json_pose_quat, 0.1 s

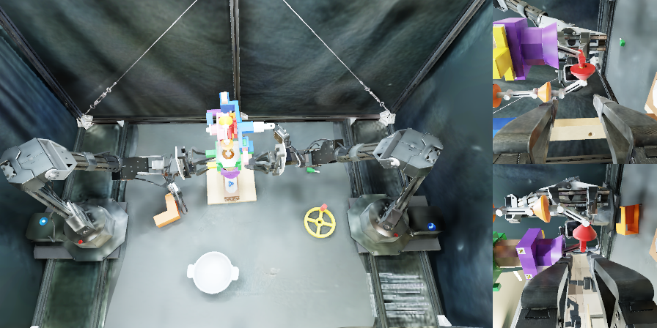R 153 -33 183, -9 100 0, -2 0 -100, 13. L 170 70 185, 6 -100 -4, -3 3 -100, 37. Camera -251 -6 1043, 43 -2 -90, -2 -100 2
{"right": {"position": [0.153, -0.033, 0.183], "rotation": [0.708, -0.705, -0.023, 0.038], "gripper": 0.013}, "left": {"position": [0.170, 0.070, 0.185], "rotation": [0.013, -0.030, 0.719, -0.694], "gripper": 0.037}}

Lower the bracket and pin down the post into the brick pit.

{"right": {"position": [0.155, -0.035, 0.183], "rotation": [0.707, -0.706, -0.018, 0.037]}}
